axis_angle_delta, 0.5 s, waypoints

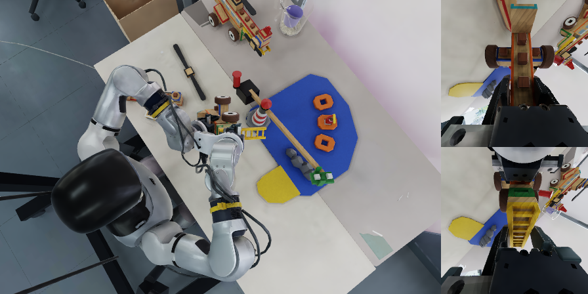R 310 -36 244, 49 26 -83, 54 65 53, 31. L 300 43 157, 69 3 -73, 54 65 53, 31. Camera 177 -135 900, 11 15 -98, 78 -63 0

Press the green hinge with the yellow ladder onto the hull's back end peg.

right position: -0.7 -0.1 -0.5; rotation: 0.86 -0.31 -0.40 1.1; gripper: 0.0
left position: -0.1 -0.1 -0.1; rotation: 0.47 -0.21 -0.86 0.7; gripper: 0.0
